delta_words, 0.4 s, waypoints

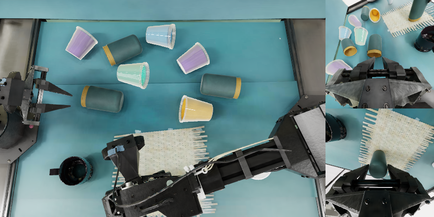R -48 592 -43, -2 100 0, 94 2 35, 64. L -266 607 198, 84 55 2, -15 25 -96, 24. Camera 677, 0 96 28, 100 0 0

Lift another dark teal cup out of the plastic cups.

R right 10 up 70 tipleft 1 open 1 L right 18 down 34 near 2 tipnear 2 cw 1 tipleft 3 open 1
